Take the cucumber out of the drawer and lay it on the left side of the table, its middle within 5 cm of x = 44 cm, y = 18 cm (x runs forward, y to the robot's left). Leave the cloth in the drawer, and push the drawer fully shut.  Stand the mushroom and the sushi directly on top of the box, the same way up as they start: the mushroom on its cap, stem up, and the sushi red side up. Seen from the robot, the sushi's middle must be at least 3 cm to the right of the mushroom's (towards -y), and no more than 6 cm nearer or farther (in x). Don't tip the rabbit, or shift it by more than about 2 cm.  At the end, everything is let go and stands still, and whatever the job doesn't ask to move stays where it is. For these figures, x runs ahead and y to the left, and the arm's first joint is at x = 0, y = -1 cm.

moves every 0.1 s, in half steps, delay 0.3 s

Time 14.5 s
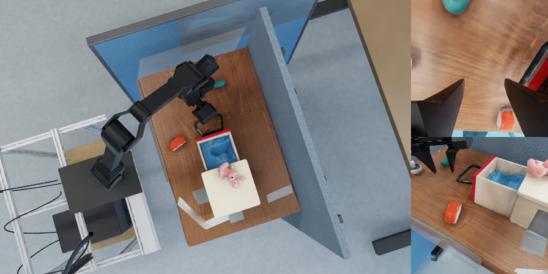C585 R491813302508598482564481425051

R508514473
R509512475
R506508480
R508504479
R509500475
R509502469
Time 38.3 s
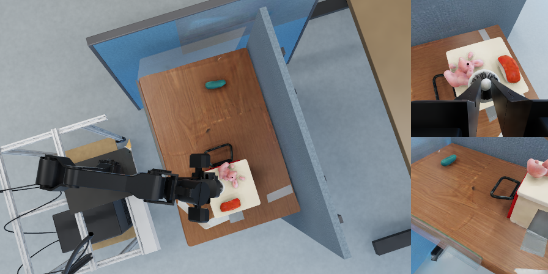C585 R509779234565576497496500400010

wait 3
R500506500
R500510500
R500510500
R500510500
R500510500
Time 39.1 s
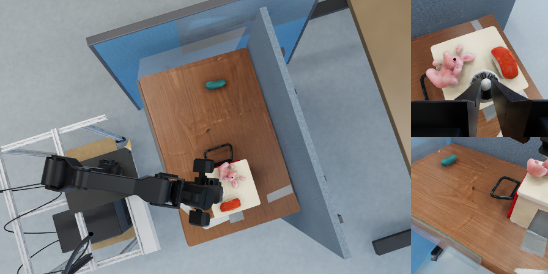C585 R510783232563578495493500400010

R501510499
R500508500
R500508500
R500510500
R500510500
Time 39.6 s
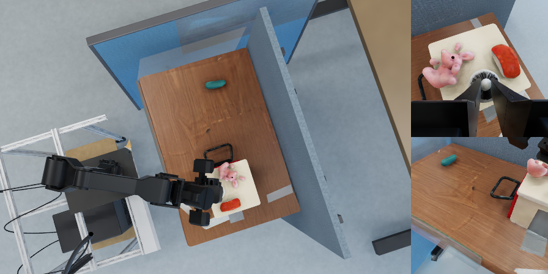C585 R510785232563578495492500400010

R501510501
R501510501
R500508500
R500506500
R499504501
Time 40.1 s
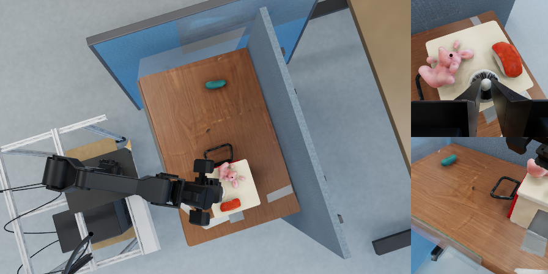C585 R510787231563578495492500400010

R499504501
hold
R499504501
hold
R499502501500500500531
R499500499500500500531
R499488501500500500521
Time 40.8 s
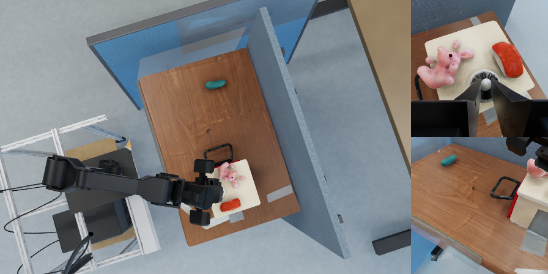C585 R510788231563577495492500400010

R500472500
R500466500
R501468499
R501474499
R500474500
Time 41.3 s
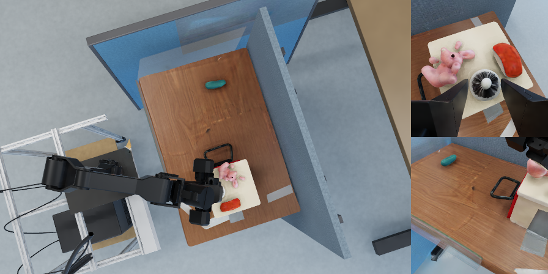C585 R510786232563578495493500400041

R500470500
R500466500
R500468500
R497474500
R500486500
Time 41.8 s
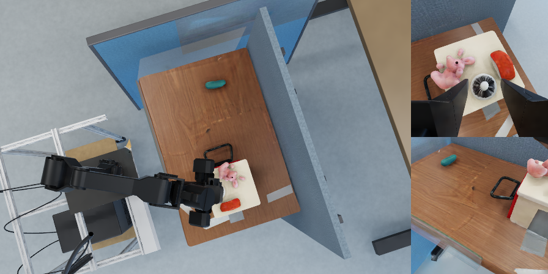C585 R510779232563578495493500400041

R500494500
R501496499
hold
hold
hold
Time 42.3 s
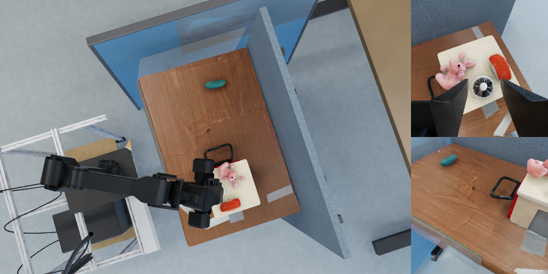C585 R510775232563578495493500400041

hold
hold
hold
hold
hold
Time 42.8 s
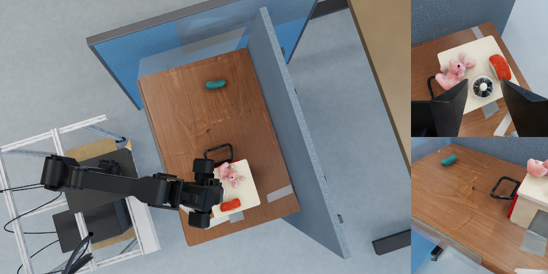C585 R510775232563578495493500400041

hold
hold
hold
hold
hold
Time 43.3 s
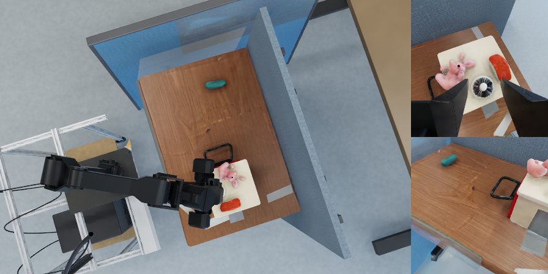C585 R510775232563578495493500400041

done
